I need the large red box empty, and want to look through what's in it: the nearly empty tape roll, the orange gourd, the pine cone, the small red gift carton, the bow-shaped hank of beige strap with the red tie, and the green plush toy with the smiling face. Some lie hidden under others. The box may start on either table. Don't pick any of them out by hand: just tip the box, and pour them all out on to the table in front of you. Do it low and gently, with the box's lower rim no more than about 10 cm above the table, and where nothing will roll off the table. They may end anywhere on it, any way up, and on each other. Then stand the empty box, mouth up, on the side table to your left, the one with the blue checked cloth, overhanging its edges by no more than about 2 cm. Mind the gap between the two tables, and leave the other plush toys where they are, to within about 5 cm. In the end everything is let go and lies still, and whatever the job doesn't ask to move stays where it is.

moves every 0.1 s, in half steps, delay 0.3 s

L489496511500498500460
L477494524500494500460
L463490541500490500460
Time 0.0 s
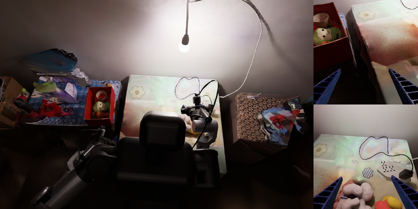C561 R557771399491557582599501510104e560767292 L424802359527556578594501467103e391723252

L455488549500488500473
L449484555500488502485
L447486556500490502500
L459488545502492500500
L459490543500492500500
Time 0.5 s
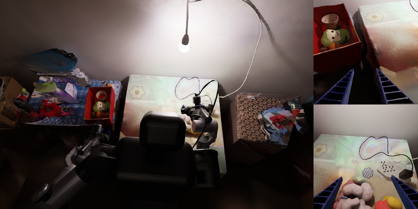C561 R557771399491557582599501510104e560767292 L416800367522556580596500474046e389724256

L453492549500492500500
L451488553502492502500
L451492551500490502500
L451492553500490500500
L451490553500492500500
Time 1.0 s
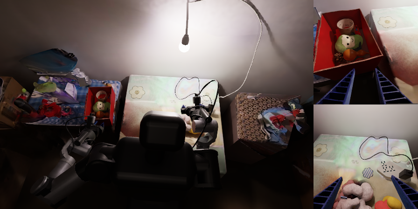C561 R557771399491557582599501510104e560767292 L405798379516556581598500481044e385726264

L449492553500492502500
L449496553500492502500
L453498549500492500500
L453500549500490500500
L453500551500490500500
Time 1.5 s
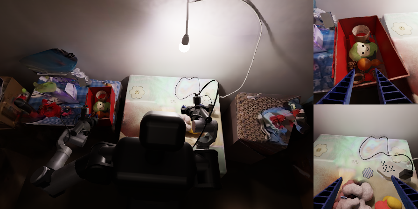C561 R557771399491557582599501510104e560767292 L393796392509556582599500489044e381727275

L461500545498492500500
L466500538500492500500
L470504534500492500500
L476504528498492500500
L479502523
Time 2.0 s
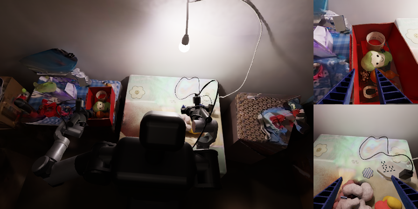C561 R557771399491557582599501510104e560767292 L381795405502556582600500497044e379727287

L489500515
L489504511500496500500
L491504511
L491504513500496500500
L493502510
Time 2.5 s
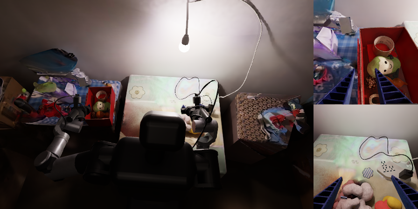C561 R557771399491557582599501510104e560767292 L377795410499557582600500501044e379728292

L495504508500496500500
L495504508
L495502510500496498500
L495500508
L498502504
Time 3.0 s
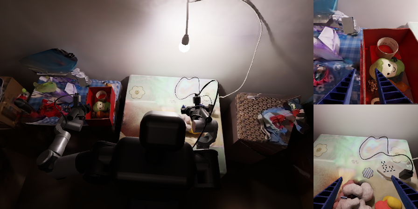C561 R557771399491557582599501510104e560767292 L375796412496557582600501504044e380730294

hold
hold
hold
hold
L496520504500498500484
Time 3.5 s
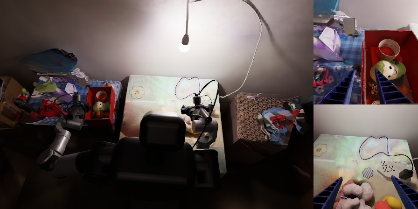C561 R557771399491557582599501510104e560767292 L374796414496557582600500506044e380731295

L493538510500498502484
L493554514500498500491
L495556516
L497546512
L499532508
L498514506500500500472
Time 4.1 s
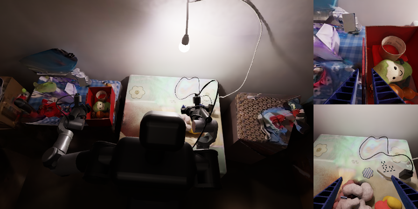C561 R557771399491557582599501510104e560767292 L373806416495557582600500507028e383735299

L500506502500500500472
L500500500500500500486
hold
hold
hold
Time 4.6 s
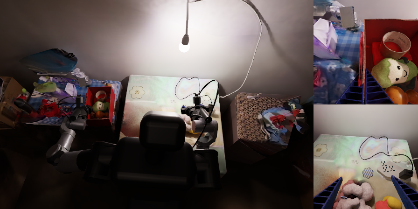C561 R557771399491557582599501510104e560767292 L373810418495557582600500507004e384737302

L498486500
L498472500
L506452504
L516440507
L533434512
L543436511
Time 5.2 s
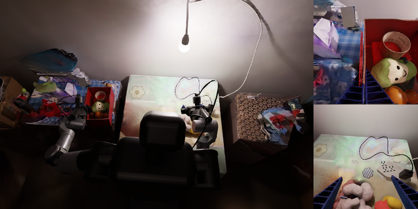C561 R557771399491557582599501510104e560767292 L373808416494559581600500507004e383736301

L533458510
L515480509
L500494504
L500492504
L500492506
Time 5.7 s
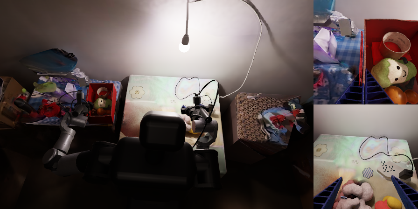C561 R557771399491557582599501510104e560767292 L379797417494558581600500507004e382734298

L502492506
L502490506
L502490506
L502490506
L502490506
L503490508
L503490508
L502492506
L502492506
L502492506
L513482509504510500497
L525474512506520500497
L533474510504530506497
L540482505501536508497
L549476507503536514497
L551474509503534518497
L569474508505532518497
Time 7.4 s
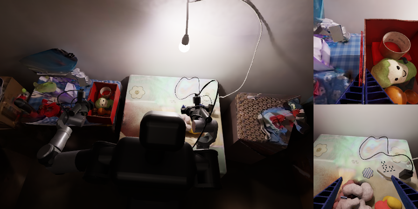C561 R557771399491557582599501510104e560767292 L386792419510556582599502486004e378725301

L569464512509528521497e502504500
L549478507507516512497
L549476507509514513497
L559472508511518521497
L559472508509516513497
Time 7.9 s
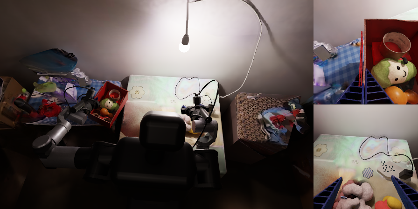C561 R557771399491557582599501510104e560767292 L398787420520556580591519464004e376717305

L555472508511512513497
L563472508513514519497
L565472508513514515497
L563472510513512517497
L569472510515512519497
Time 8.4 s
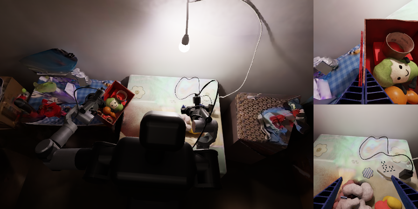C561 R557771399491557582599501510104e560767292 L411783421521554582581537455004e378724304

L567472508515512515497
L567476506515512517497
L572482505517512521497
L568482504515510517497
L566484504515508517497
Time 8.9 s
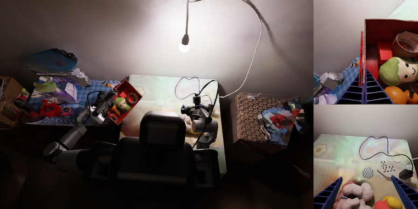C561 R557771399491557582599501510104e560767292 L425778422521548585569555453004e383734304

L572484505519510521497
L568488502515510515497
L564492502515508517497
L570492503522508523497
L560496500515508515497
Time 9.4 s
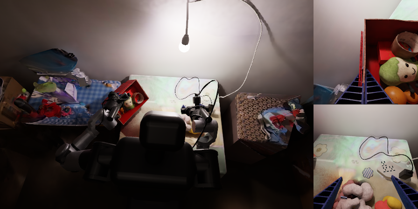C561 R557771399491557582599501510104e560767292 L443775423520539590552573457004e393747306

L556500500515506517497
L564496502522506525497
L554502499513506513497
L544504497513506513497
L550500501521506521497
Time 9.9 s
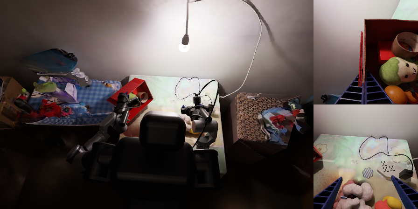C561 R557771399491557582599501510104e560767292 L455774424518528594536587467004e403755306

L568508492521506521497
L557514490519504521497
L548514491519504521497
L541516489517504519497
L537516488515504519497
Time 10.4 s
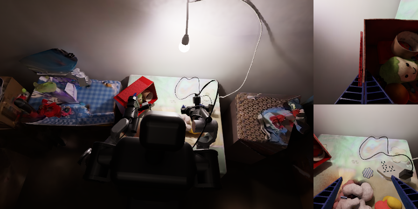C561 R557771399491557582599501510104e560767292 L469775423518515597520596481004e416763303

L535514488515502521497
L531508488517502521497
L531506488515502521497
L530502492516502523497e504498524
L534494496516502523497e502496532
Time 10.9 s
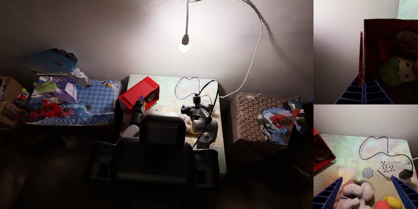C561 R557771399491557582599501510104e560767292 L479778420519502598500600498004e426767300

L536490498518502525497
L536490498518502523497
L534492502516502523497
L532492504516502523497
L532492506516504523497e506492538
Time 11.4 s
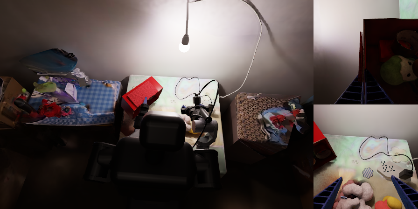C561 R557771399491557582599501510104e560767292 L485778419520494598481598510004e428767304

L530492506516504523497e505490540
L529492508516504523497
L527492508513504521497
L523492511513502517497
L521490511513502517497
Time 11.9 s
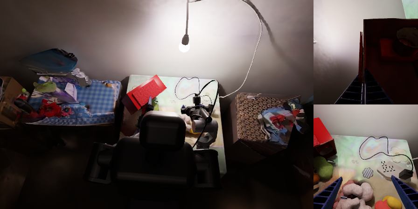C561 R557771399491557582599501510104e560767292 L492777420525485596461589524004e431765312

L519492511513504517497
L517490511513504515497e504488534
L515488513513504515497
L515484513513504515497
L511482513515504515497
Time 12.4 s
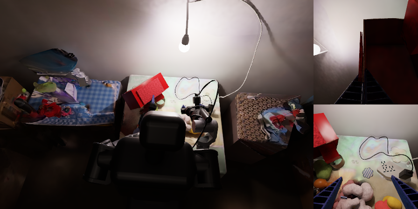C561 R557771399491557582599501510104e560767292 L496776423530480593450580533004e433764317

L511482513515502515497
L507488510509502509497
L506494502
L504498498
L504496498
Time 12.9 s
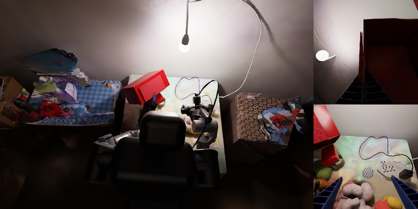C561 R557771399491557582599501510104e560767292 L498773426535474590441569542004e434761324

L504496498
L504496498
L504496498
L504496498
L504496498
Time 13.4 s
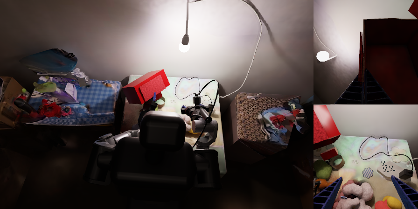C561 R557771399491557582599501510104e560767292 L498773426535474590441569543004e434761324

L502496500
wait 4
L489474513497498492497
L476450528495494484497
L454438537492492472497
L446442538488492465497
L438454532488490467497
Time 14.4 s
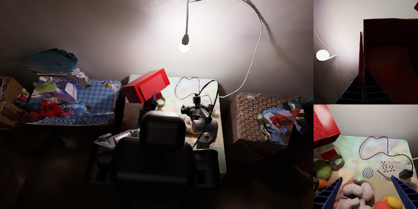C561 R557771399491557582599501510104e560767292 L498769428534474590443571542004e433761324

L438462526490492469497
L447478519492494476497
L443482518493494478497
L435486516488492475497
L435488514490492477497
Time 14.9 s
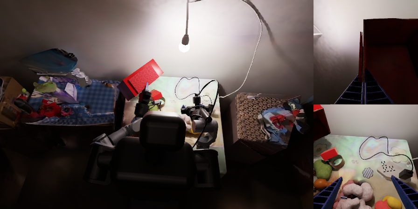C561 R557771399491557582599501510104e560767292 L483756437519475595464588531004e427760323

L439492510492494476497e474494494
L430498509490494475497e469494492
L430496509492494476497
L432500504492494476497
L428504505490494477497
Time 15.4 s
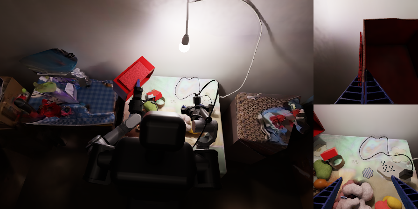C561 R557771399491557582599501510104e560767292 L467754440509481598482596521004e422760321

L426506503490494477497
L428506501492492476497
L426510499492492476497
L426510499490494477497
L426510499490494477497
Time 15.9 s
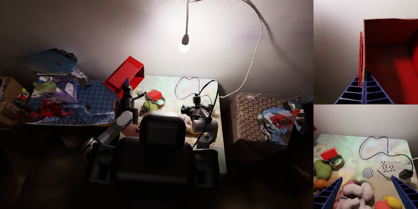C561 R557771399491557582599501510104e560767292 L451755441501486599500599514004e415759317

L428510497492494476497
L430512497492494476497
L428514495490492477497
L427514493490492475497
L431514492492494476497
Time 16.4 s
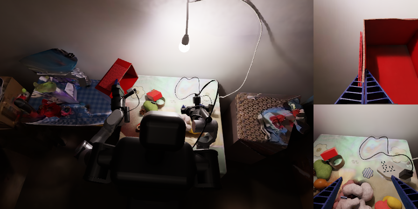C561 R557771399491557582599501510104e560767292 L431759441493496600523597506004e408757313

L431516492492494476497
L429518493490492475497
L437514492492494476497
L437514492492494476497
L433520488490492473497
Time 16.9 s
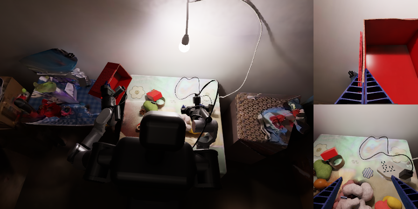C561 R557771399491557582599501510104e560767292 L416763439487506599542591500004e401753309

L441514492493494478497
L445516492492494476497
L435524488490492471497
L445518490493492480497
L447520489491492479497
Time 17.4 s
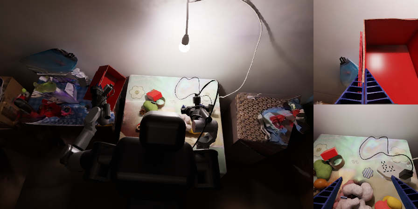C561 R557771399491557582599501510104e560767292 L401767437485516597561579496004e394748306

L441530488488492469497
L449518491493494480497
L455522491493494478497
L451534489490492469497
L435544486488488467497e480468501
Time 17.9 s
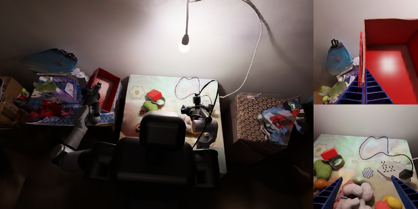C561 R557771399491557582599501510104e560767292 L386773434483529594578562495004e387740305

L443548488486490465497
L451554487486490465497
L455552491488490467497
L465562490488490465497
L465562492488490465497
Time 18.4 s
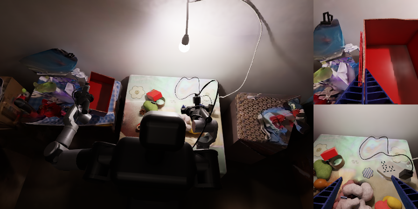C561 R557771399491557582599501510104e560767292 L375784431488544589594535496004e382731307

L474560494488490469497
L480550497488492477497
L486528499493496486497
L484516501495496492497
L488520501500496494497e512490531
